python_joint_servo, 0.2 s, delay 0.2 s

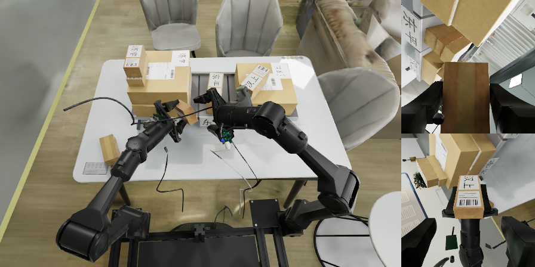R joints 55 84 -104 -1 60 101, 243 34 409, 48 65 -59, -48 -37 -80, 83. L joints -19 62 -46 -89 16 -34, 321 117 317, 80 -56 -23, 49 38 79, 56. Camera -136 49 954, 50 0 -87, -1 -100 -1
right.servo_j([0.953, 1.465, -1.821, -0.025, 1.050, 1.763])
right.gripper.move(0.083)
left.servo_j([-0.326, 1.076, -0.795, -1.553, 0.286, -0.597])
left.gripper.move(0.056)

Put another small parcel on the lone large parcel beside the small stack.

right.servo_j([0.955, 1.469, -1.819, -0.022, 1.048, 1.763])
left.servo_j([-0.326, 1.075, -0.795, -1.564, 0.295, -0.584])
left.gripper.move(0.045)
